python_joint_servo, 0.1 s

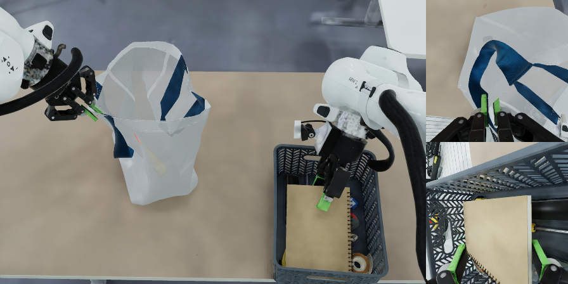R joints 6 6 2 -120 23 93 -80, 395 -252 99, -55 36 -76, 79 -5 -60, 80. L joints -4 -8 -4 -120 -29 120 -39, 535 230 228, 9 -43 -90, 66 -65 38, 7. Camera -97 -26 1045, 56 0 -83, 0 -100 0
right.servo_j([0.098, 0.107, 0.038, -2.102, 0.396, 1.618, -1.394])
right.gripper.move(0.080)
left.servo_j([-0.063, -0.132, -0.076, -2.093, -0.510, 2.088, -0.680])
left.gripper.move(0.007)

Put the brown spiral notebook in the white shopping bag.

right.servo_j([0.089, 0.129, 0.033, -2.027, 0.404, 1.486, -1.360])
left.gripper.move(0.000)
